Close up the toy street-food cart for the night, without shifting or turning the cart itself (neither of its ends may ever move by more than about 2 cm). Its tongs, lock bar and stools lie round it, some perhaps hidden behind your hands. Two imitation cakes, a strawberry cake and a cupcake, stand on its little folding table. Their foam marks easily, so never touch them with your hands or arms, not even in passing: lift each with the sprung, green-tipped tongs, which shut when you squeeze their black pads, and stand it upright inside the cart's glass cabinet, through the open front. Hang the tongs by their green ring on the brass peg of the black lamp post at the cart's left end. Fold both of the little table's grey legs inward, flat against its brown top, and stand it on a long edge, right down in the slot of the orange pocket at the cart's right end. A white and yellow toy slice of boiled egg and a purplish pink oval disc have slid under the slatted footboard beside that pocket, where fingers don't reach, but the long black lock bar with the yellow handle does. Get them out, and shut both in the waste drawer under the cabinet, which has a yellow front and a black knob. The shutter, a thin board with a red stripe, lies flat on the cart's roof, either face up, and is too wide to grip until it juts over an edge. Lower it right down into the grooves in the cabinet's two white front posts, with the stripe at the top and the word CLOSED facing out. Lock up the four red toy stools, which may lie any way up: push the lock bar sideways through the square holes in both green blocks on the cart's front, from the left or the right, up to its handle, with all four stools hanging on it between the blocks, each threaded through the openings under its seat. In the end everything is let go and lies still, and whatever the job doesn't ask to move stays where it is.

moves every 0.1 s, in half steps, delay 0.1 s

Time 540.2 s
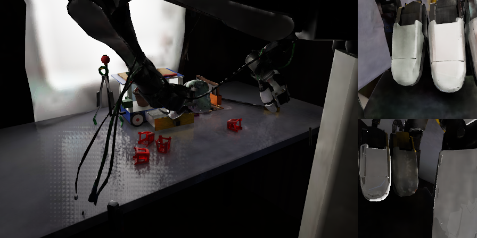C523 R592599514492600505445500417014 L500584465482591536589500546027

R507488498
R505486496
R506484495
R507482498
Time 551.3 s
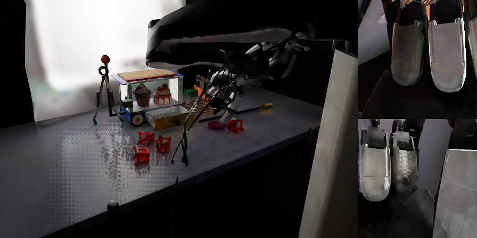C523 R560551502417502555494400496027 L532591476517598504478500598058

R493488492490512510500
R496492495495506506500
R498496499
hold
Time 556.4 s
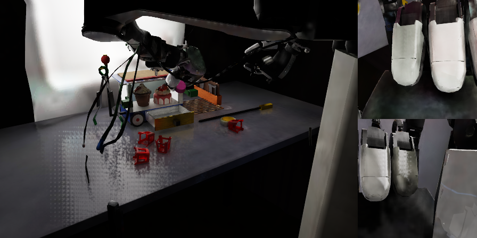C523 R559549501421501561500400501027 L500569487497598520587492549040

L492558487495520514490
L496536492497512508490
L500528500
L502528501
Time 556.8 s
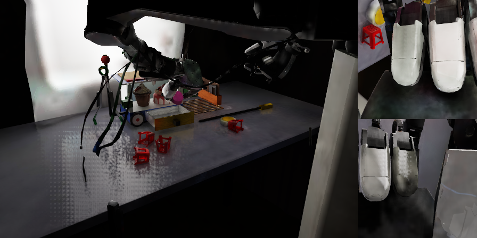C523 R559549501421501561500400501027 L498578485492598519592500540040

L500530500
L503520500
L504514501
L503514502
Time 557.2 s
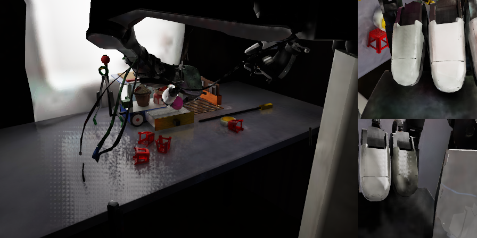C523 R559549501421501561500400501027 L498583484492598519592500540040

L502516501
L502516501
L503516502
L502514504
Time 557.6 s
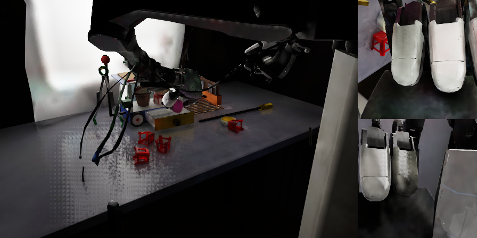C523 R559549501421501561500400501027 L498586484492598519592500540040

L502508501500500500517
L502502501500500500517
L502498504502500501514
L502498504502500501508
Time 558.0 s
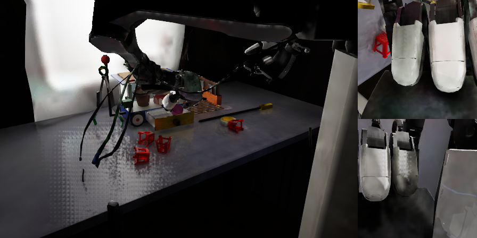C523 R559549501421501561500400501027 L498587484492598519592500540043

L500498503502500501506
L500498503500500500505
L500498503500500500505
L502498501502500501505
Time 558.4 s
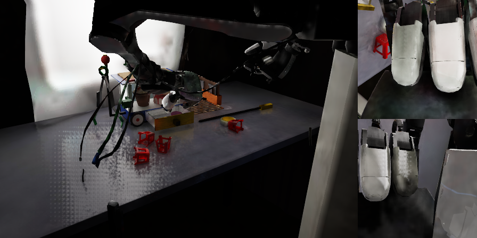C523 R559549501421501561500400501027 L498587484492598518592500540045

L502498501502500501505
hold
hold
hold
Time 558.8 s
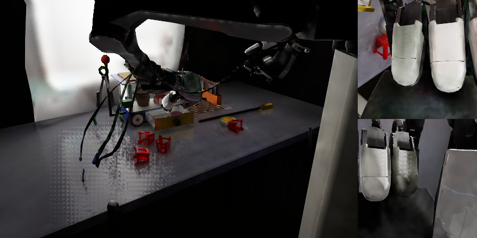C523 R559549501421501561500400501027 L498587485491598519592500540046

L505478494
L509454487
L534452488501506498506
L550464492500510497506
L567486497497514498510
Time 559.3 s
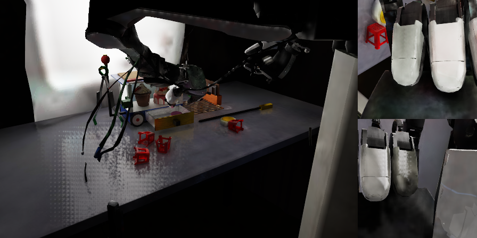C523 R559549501421501561500400501027 L502582483493598518592500538047

L579496501498516499509
L575502503498516499508
L578506502497516498510
L582508503495518496509
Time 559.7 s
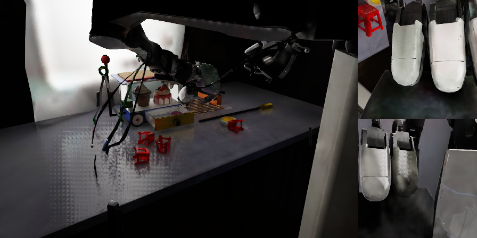C523 R559549501421501561500400501027 L514581482495599516595500530052

L568506502498514496507
L571512505501510498511
L569518504501506498510
L570522502500504500508
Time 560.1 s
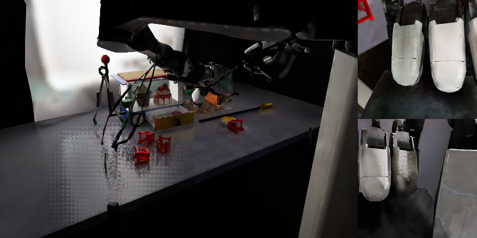C523 R559549501421501561500400501027 L526583483497599515597500524059

L557518497498504499506
L547516497501504498511
L538516498503502500511
L533520499500500500509
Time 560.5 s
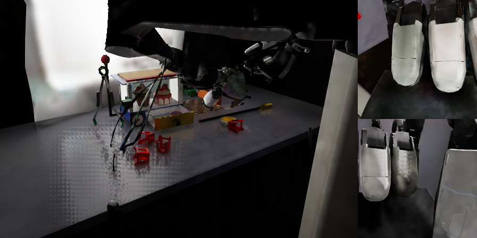C523 R559549501421501561500400501027 L535586483497599516598499522064

L531516498500500500507
L528512498500500500505
L521512498500500500505
L518510499
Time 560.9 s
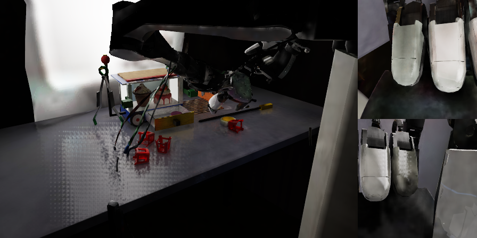C523 R559549501421501561500400501027 L539588484496598517597500522068

L518512499
L518510499
L514508498
L508506499
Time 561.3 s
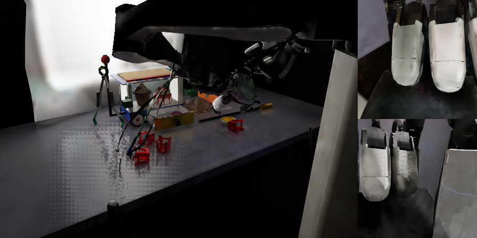C523 R559549501421501561500400501027 L542589484497598517598500522069

L503504500
hold
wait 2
L501514498
L501526498
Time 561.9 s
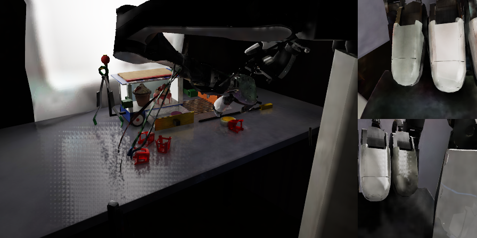C523 R559549501421501561500400501027 L543590483497598517598499522069

L500534497
L500532497
L502524497
L502514497
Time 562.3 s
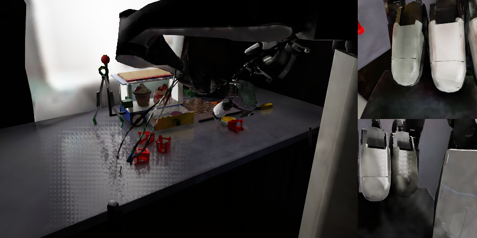C523 R559549501421501561500400501027 L543595483496598517598500522069

L501512498
L500514500
L500518500
L501518498
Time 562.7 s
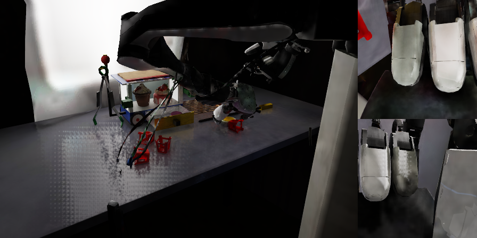C523 R559549501421501561500400501027 L543597483497598517598500522069

L502512497
L501506498500500500460
L501504498500500500460
L501504498499500502460
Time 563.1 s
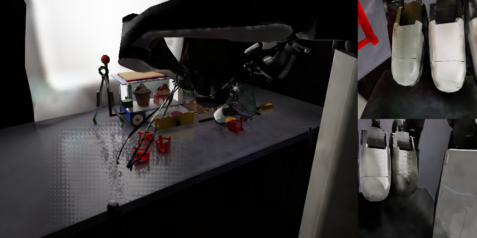C523 R559549501421501561500400501027 L543599483497598517598500522056

L500502500500500500460
L500502500500500500460
L500502500498500499460
hold
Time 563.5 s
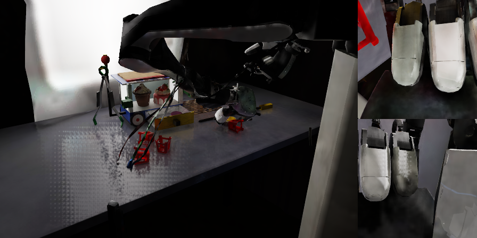C523 R559549501421501561500400501027 L543599483497598517598499522049

hold
hold
hold
L496470505
L493440512
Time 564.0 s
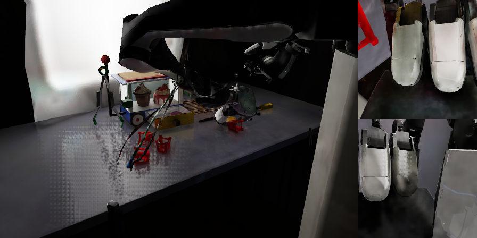C523 R559549501421501561500400501027 L543599483497599516598499522049

L478422513504500505490
L461414516507502508490
L440430503507502510490
L425446494508502513490
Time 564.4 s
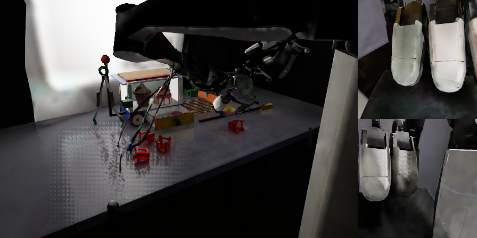C523 R559549501421501561500400501027 L540588483494599514598502521049

L431462489503500512490
L428468490503500512490
L424468492503500512490
L423472490502500511490
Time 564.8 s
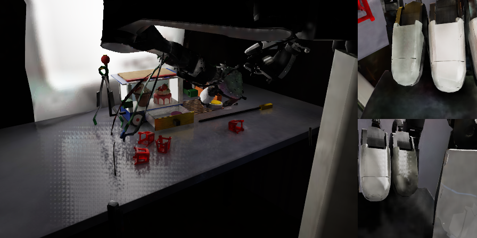C523 R559549501421501561500400501027 L528583481487598515598510520049

L416476493504492508490
L416480493504486505490
L435486494502488504490
L435490494500488503490
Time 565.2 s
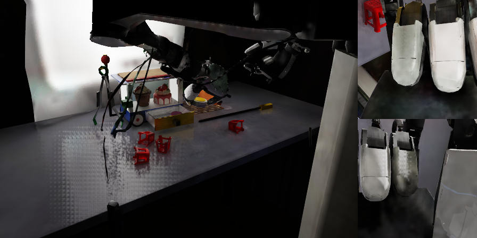C523 R559549501421501561500400501027 L515580480482597515596514524049

L428492497502486501490
L436492495502488501490
L422494495502486504490
L419496495502486504490
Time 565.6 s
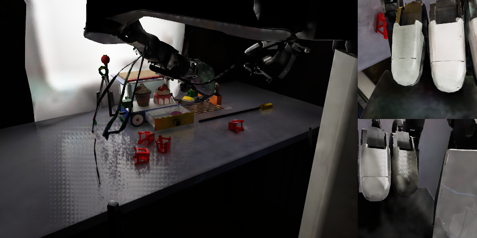C523 R559549501421501561500400501027 L505579479480597514594514531049

L426496496500486503490
L428500494499486504490
L435502494500488503490
L442504495500490503490
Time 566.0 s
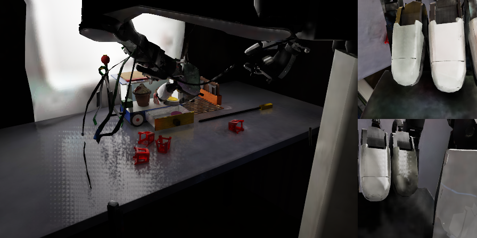C523 R559549501421501561500400501027 L492579478478597512591516539049

L461514496500494503490
L481522499
L492524497
L500520500
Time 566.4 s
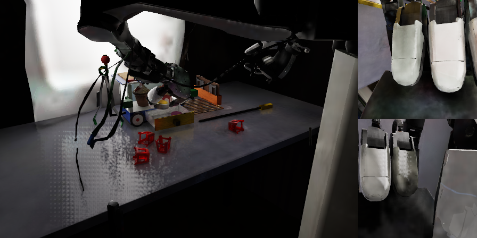C523 R559549501421501561500400501027 L485582478476596512589517543049

L502516501
L502514501
L502514501
L500514500
